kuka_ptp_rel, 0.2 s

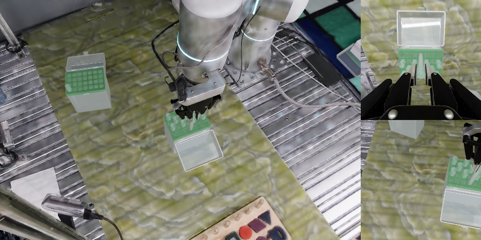R joints 18 3 25 125 1 32 -42, 380 214 226, 1 0 -100, 100 -9 1, 14. Camera 615 528 1008, -23 -37 -90, -88 48 2

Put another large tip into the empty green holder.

PTP_REL {A1 -0.06, A2 2.18, A3 -0.41, A4 -3.68, A5 0.90, A6 -5.77, A7 -0.78}
GRIP(0.0)
